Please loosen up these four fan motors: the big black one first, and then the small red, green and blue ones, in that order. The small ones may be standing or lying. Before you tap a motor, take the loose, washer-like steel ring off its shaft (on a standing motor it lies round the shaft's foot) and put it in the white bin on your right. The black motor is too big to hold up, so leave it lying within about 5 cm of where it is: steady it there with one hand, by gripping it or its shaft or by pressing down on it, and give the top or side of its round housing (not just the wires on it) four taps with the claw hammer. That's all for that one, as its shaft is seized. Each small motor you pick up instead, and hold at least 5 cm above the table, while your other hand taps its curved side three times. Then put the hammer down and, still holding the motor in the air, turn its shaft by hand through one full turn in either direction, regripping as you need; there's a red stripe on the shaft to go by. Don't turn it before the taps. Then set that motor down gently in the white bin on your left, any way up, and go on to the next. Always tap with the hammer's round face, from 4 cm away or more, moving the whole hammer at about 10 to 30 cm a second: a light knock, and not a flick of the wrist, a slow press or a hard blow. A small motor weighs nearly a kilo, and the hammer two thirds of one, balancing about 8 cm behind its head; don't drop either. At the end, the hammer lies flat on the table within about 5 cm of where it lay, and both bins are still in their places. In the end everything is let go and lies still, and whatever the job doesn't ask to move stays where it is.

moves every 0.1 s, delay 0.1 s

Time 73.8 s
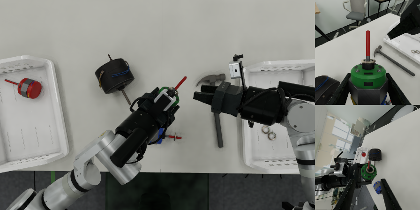C591 R528656257411537525544582535055e596625179 L508671254552565556574498433070e425637179

L502494503
L503493503
L503493503
L503493503
L503494502
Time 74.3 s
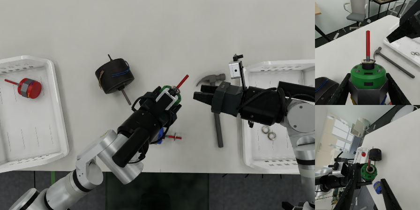C591 R528656257411537525544582535055e596625179 L508671254552564556575498434070e426638179

L502495501
L501497501
hold
hold
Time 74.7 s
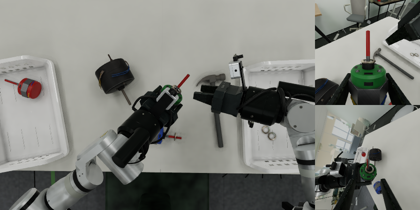C591 R528656257411537525544582535055e596625179 L509669254553563557575497434070e426638179

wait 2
R488505503
R476510505
R471512507501501500500
R472512507
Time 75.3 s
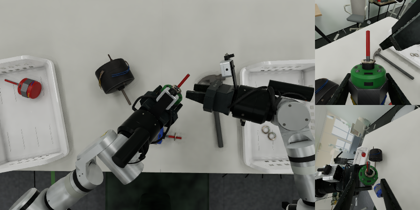C591 R522658259411537525545582536055e593627181 L509669255553563557575497434070e426638179

R476510506
R479509506
R489505504500500500463
R496502502500500500463
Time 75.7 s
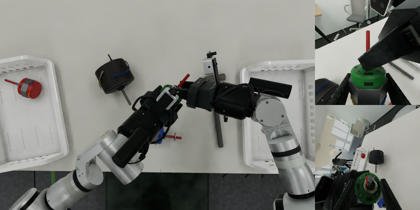C591 R513662261411537526545582536055e588629184 L509669255553563557575497434070e426638179

R501501501500500500476
R501501501500500500488
R501501501500500500488
R501501500500500500488
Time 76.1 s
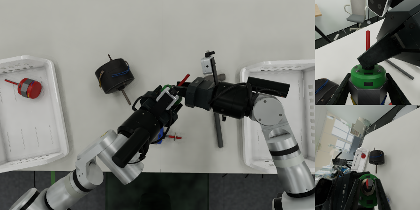C591 R512662261411537526544582536031e587630184 L509669255553563557575497434070e426638179

hold
hold
R510491511
R519481522
R525474531
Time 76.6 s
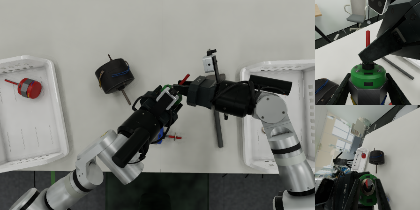C591 R513661262410537525544583536031e587629185 L509669255553563557575497434070e426638179

R527472532501501498490
R538485523498501493490
R549498512496501488490 Le495498505
R556515499494502483490 Le495498506
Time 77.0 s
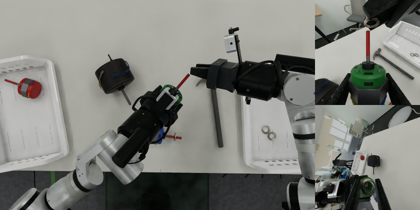C591 R527653273413542525549581533031e594622194 L509669255553563557575497434070e426638180

R557524490493502480490
R557532481491502479490 L495494503490502501490
R556534478491503479490 L490488507481504502490
R556535476491503479490 L486479517480505504490
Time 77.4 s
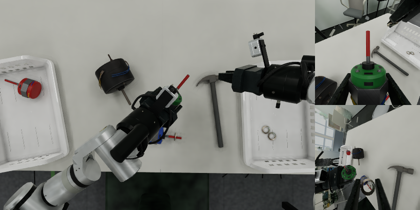C591 R550663268429567521570568523031e603613192 L508669254554570548573490432070e425636186

R555535476491503479490 L485478518478505504490
R555535476492503479490 L483479518476505504490
R555534476492503479490 L482478518476505504490
R555534477492503479490 L482478519476504504490
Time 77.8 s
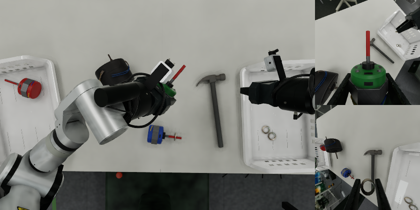C591 R572677258453587514588546512031e610608188 L503661258553584515567470432070e426628208

R556534478493504479490 L482478518475504504490
R553533478494504480490 L484479516476504504490
R550533478494504481490 L486479515477504504490e512454541
R544535481494503484490 L487481513479503503490e512453536
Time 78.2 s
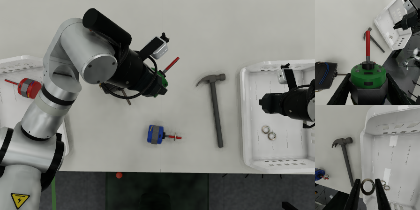C591 R594691249481598506598519503031e611605186 L498653264548585480563450441070e432615225

R538536484495503486490 L483483514482502504490
R523537490497502490490 L488490507489501503490
R512538494498501494490 L496494503496499502490
R503535498 L497498500e493490504
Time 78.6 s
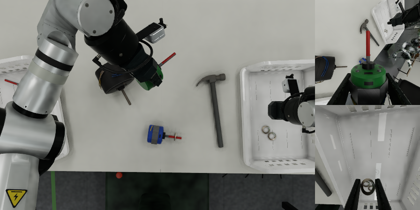C591 R608706243499600500600501499031e608609188 L494648268545581463562442448070e437602234

R499530501 L495499500e491489504
R498517502501500501520 L492500502499498503490
R498505501501500500520 L494499501499498502490
R499500501500500500514 L498499500
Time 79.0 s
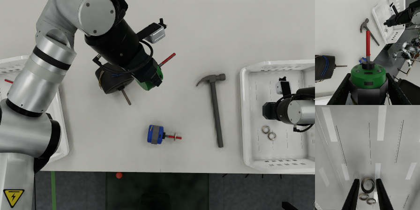C591 R609716242500600500600500499036e603615191 L494648267544582462563442448070e436600235

L498500500e495493502
Le496493502
L498500501
hold
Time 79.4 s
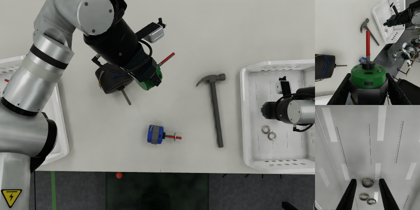C591 R608716243500600500600500499049e603615191 L493647268544582462564442449070e435598236

hold
hold
hold
hold
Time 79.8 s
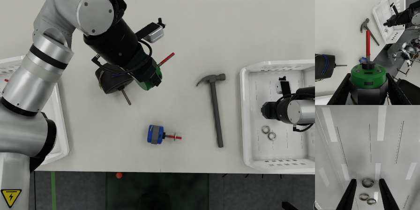C591 R608716243500600500600500499049e603615191 L493647267544581462564442449070e435598236

hold
R501483500
R501466500
R492458501
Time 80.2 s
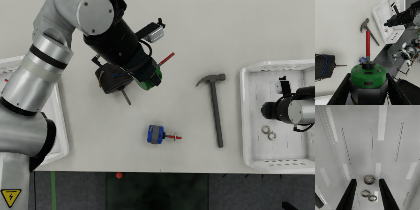C591 R607711243499600499600501499049e605613190 L493647267544581462564442449070e435598236

R480459500501498499500
R458478502501496499500
R445496503501497499500
R432504508501496500500
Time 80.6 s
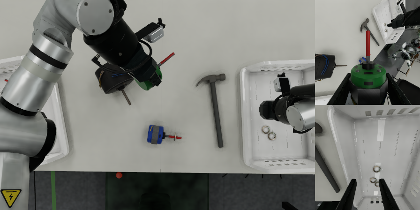C591 R596699244501600500600499500049e609608188 L493647267544581462564442449070e435598236

R432504512502496500500
R432503517501494501500
R433502520500492502500
R444500518500493502500
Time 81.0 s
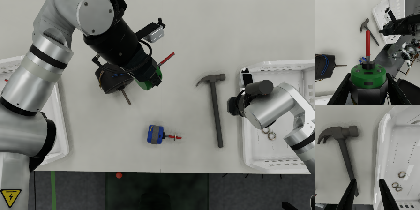C591 R570701249502600500600498507049e599616196 L493647267544581462564442449070e435598236

R455500513500494501500e470513517
R477500507500497500500e482509508
R490500503
hold
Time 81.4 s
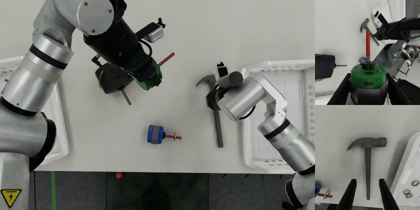C591 R555702253500600500599500514049e590620202 L493647267544581462564442449070e435598236

hold
hold
R501512502
R501525502
R499531499
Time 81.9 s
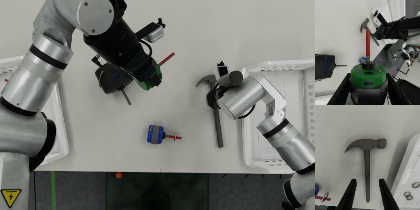C591 R556705254500600501599499513049e588621203 L493647267544581462564442449070e435598236

R498531499499501501500
R498527499
R499523499
R498513499500500500460
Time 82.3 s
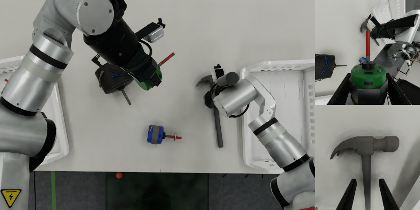C591 R556717254500600500599500513049e583624203 L493647267544581462564442449070e435598236

R499504500500500500460
R499500501501500500464
R500500500501500500481
R500500500500500500481
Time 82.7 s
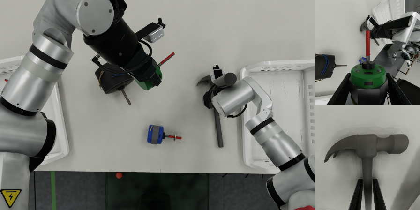C591 R555719254500600500599500513020e581625203 L493647267544581462564442449070e435598236

R500500500500500500481
hold
R500485500
R500469500
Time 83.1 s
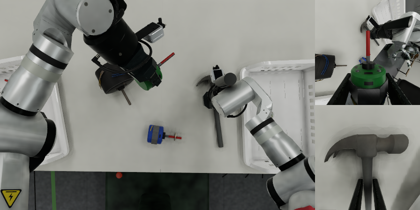C591 R555718253500600500599500513020e582624203 L493647267544581462564442449070e435598236

R496458503505492499490
R492455503509484499490
R484467501513475497490
R481480501517469494490
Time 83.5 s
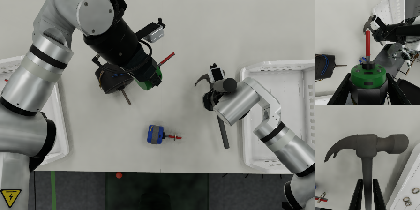C591 R552702254501600509596496529020e590621201 L493647267544581462564442449070e435598236

R475484499517467493490
R473483500517468492490
R470478501518468492490
R467473502519468492490
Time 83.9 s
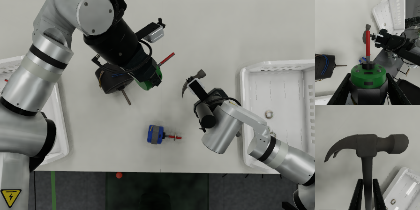C591 R542695254503594534571474565020e593620200 L493647267544581462564442449070e435598236

R464468503519468492490
R462465503518467493490
R469470504518467494490
R477477505518467494490e511490501
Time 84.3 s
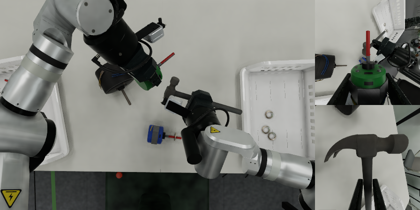C591 R528683255491582556530448580020e594618201 L493647267544581462564442449070e435598236

R486485504518469492490
R489488503519470492490
R493493502516476492490
R496494504514482494490
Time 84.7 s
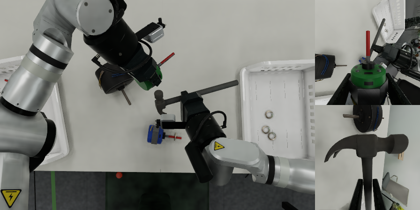C591 R521678256471568567488428568020e598614201 L493647267544581462564442449070e435598236

R499496504508490497490
R501498502502498499490
R500498502
R499497503
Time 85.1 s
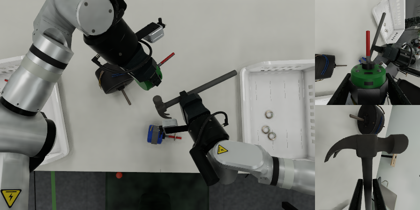C591 R521677256466564569477423560020e600612201 L493647267544581462564442449070e435598236

R498496503
R498496503
R498497502
R499498501
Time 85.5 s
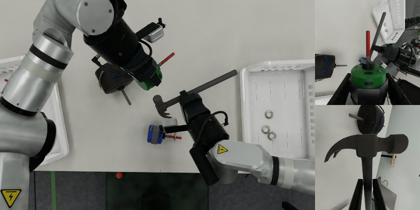C591 R521677257466564569477423560020e600612201 L493647267544581462564442449070e435598236

R499498501
hold
hold
hold
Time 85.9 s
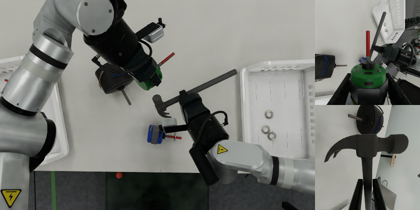C591 R520677257466563569477423559020e600611202 L493647267544581462564442449070e435598236

hold
R495486511
R489472521
R486462530
R488462530
R499491508
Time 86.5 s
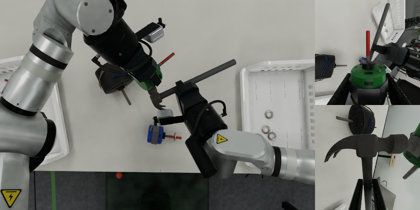C591 R516667265466564568477424560020e598608207 L493647267544581462564442449070e435598236

R508519486
R512536472 L500502498
R514543468e506521468
R503512491e502508488
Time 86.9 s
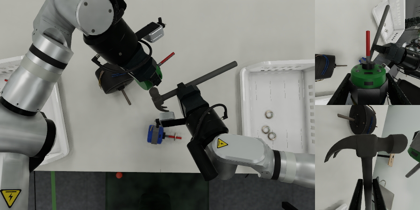C591 R519672261465562570477422558020e599609205 L493647268544581462564442449070e435598236

R495483513
R488461530
R488460530
R498491507
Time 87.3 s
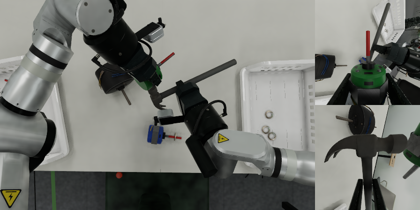C591 R516667265466564568477424560020e599609205 L493647268544581462564442449070e435598236

R507520486
R511536473
R514543468
R504512491
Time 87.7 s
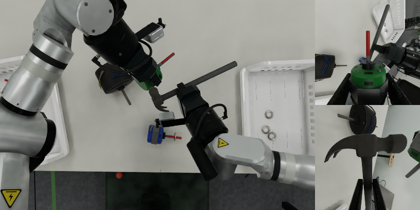C591 R518672261465562570477422558020e599611204 L493647267544581462564442449070e435598236

R494483512
R487461529e495488520
R488460531e495486520
R498492507
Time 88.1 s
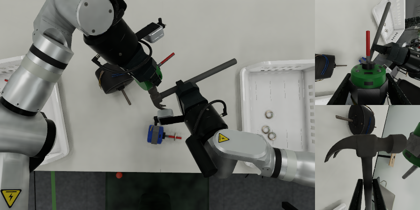C591 R517668264466564569477423560020e599610205 L493647267544581462564442449070e435598236

R506520485
R511536472 L500501499
R514543467
R508526479
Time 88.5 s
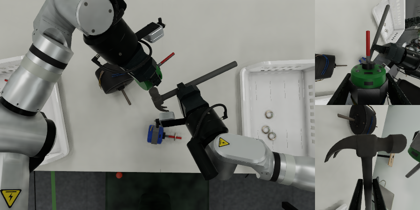C591 R519672261465562570477422558020e599612201 L493647268544581462564442449070e435598236

R503512490
R500502499
R500502499
R501502499
R501502499
hold
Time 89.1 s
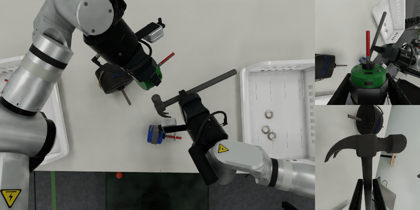C591 R520677257465563569477423559020e600614198 L493647268544581462564442449070e435598236

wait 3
R501501499495508503490
R503502499489517506490
R504505498485525509490
R507509498484530510490
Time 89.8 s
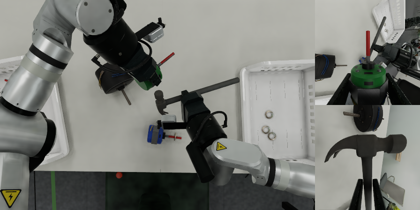C591 R522678257474569567493429570020e598616197 L493647268544581462564442449070e435598236

R514518497483532509490
R520525497482532509490
R528531498482533508490
R533534498483533507490
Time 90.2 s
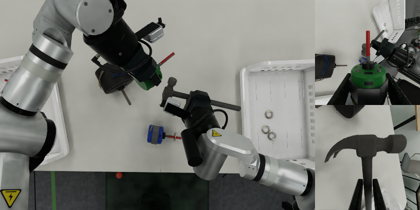C591 R529687255493583556538450578020e592623195 L493647268544581462564442449070e435598236

R534530498483533507490e492510490
R532524498482533509490e492508493
R528516499483533510490
R528511499483533509490
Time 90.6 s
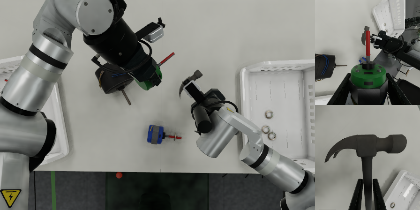C591 R541697255503593537573473563020e589626193 L493647268544581462564442449070e435598236

R525508499482532508490
R524506501482532507490
R515520503488523505490
R509537502493514503490
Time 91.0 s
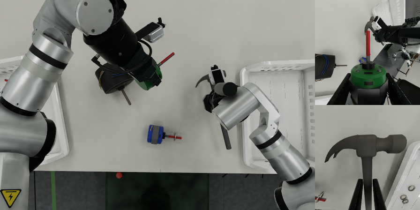C591 R553702253503600510597495524020e587626195 L493647268544581462564442449070e435598236

R501536498495506502490
R498527499498502501490
R496519501
R497515499
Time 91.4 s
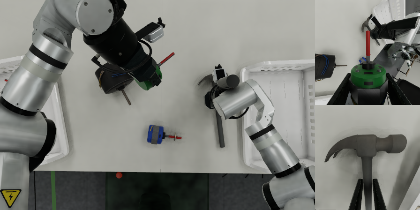C591 R556716254501600503599498512020e580628198 L493647268544581462564442449070e435598236

R497507500499500500531
R497502500500499500531
R498501499500499501525
R499501497499500501506
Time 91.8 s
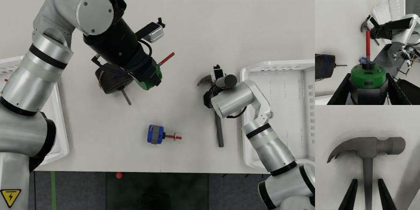C591 R556719255501600504599498512047e578629199 L493647268544581462564442449070e435598236

R500501497
R500501497
R500501497
R500501498
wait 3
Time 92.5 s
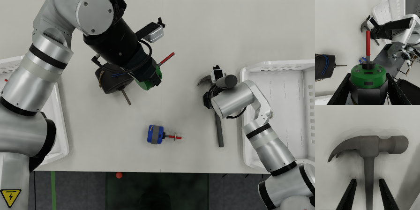C591 R555719254500600503599499512049e579629198 L493647268544581462564442449070e435598236

hold
R500485499
R500470499
R498459502501498504500
R497454501501496509500
R495450500501493517482 Le496492503
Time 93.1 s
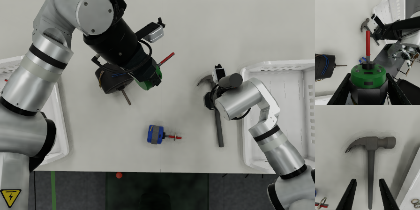C591 R554706253496600502599504514049e585627196 L493647268544581462564442449070e435598236

R493449499501491523482 Le495491503
R493449499503491526490 L503502493502509497490
R491449499504491529500 L511502484502518492490
R490450498505491531500 L518502475502525487490
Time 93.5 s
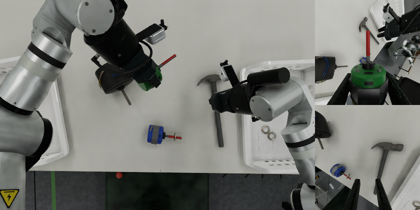C591 R548685252460592501588538528033e595622192 L494647266544581460556441442070e435597236

R489450499506491531500 L520502472503528484490
R489450498507492532500 L521502470502528482490e511500501
R488449498508493534500 L520503470502528482490e511499502
R487449497508494534500 L516503478503522486490
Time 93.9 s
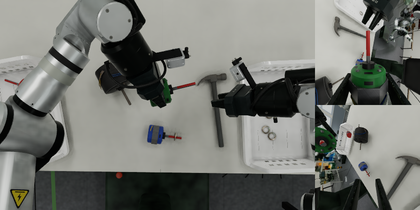C591 R543663251422563501556569546033e598621187 L502648254543572445512435425070e439599236

R486450498509495533500 L513502481501516488490
R488459499508497527500 L507500489500508493490
R490467499507499522500 L502500496
R495482500504500512500 Le497493503
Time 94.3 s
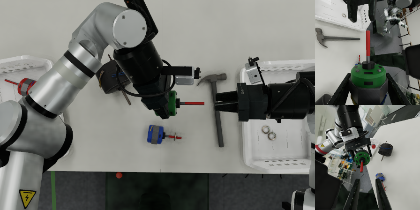C591 R537644250403524500520578559033e595624186 L506648249541567438488437423070e443600236

R499496501501500503500e502498501 Le497493503
Re505496501
hold
hold
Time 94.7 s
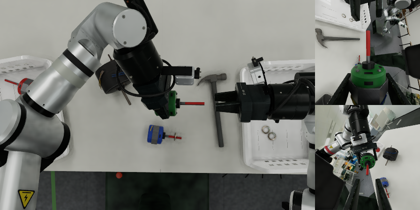C591 R536641249402518500514578560033e594625186 L506648249541567438488437423070e442598236

hold
hold
hold
hold
